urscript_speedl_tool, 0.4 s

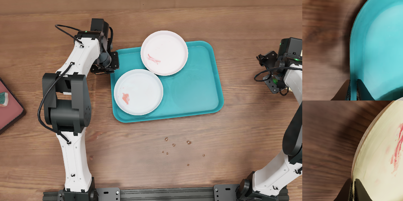R 443 857 365, 38 90 21, 80 -44 41, 4. L -173 897 432, 8 99 8, 99 -9 11, 7. Camera 923, -2 94 33, 100 2 0

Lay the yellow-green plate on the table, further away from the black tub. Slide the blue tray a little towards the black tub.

speedl(in_tool([-0.001, -0.003, 0.027, 0.00, 0.00, 0.00]), a=5) # right
rq_move(255) # right
speedl(in_tool([0.002, -0.004, -0.002, 0.00, 0.01, 0.02]), a=5) # left
rq_move(255) # left
